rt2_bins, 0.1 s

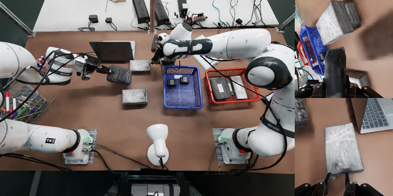R 563 7 118, 1 51 -86, 99 -15 -8, 30. L 432 293 179, -1 -80 -60, 30 57 -77, 34. Camera -11 34 933, 32 2 -95, 0 -100 -2

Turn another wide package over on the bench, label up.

0 123 128 130 131 133 119 54 128 128 128 130 98 104 255
